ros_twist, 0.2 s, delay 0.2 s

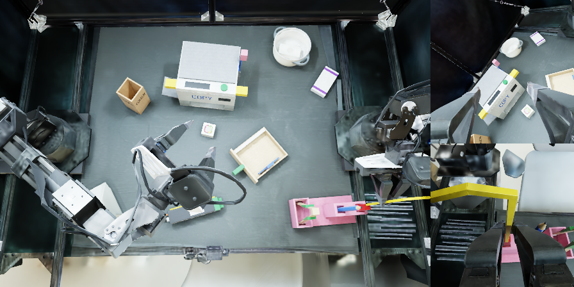R -196 -384 219, -83 -5 -55, -6 100 1, 6. L -88 22 375, 77 -55 -33, -64 -59 -49, 58. Camera -236 -4 906, 25 0 -97, -1 -100 0

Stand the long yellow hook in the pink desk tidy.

right_twist: {linear: {x: 0.000, y: 0.000, z: -0.052}, angular: {x: 0.00, y: 0.00, z: 0.00}}
right_gripper: {position: 0.000}
left_twist: {linear: {x: 0.000, y: 0.000, z: 0.000}, angular: {x: 0.00, y: 0.00, z: 0.00}}
left_gripper: {position: 0.059}
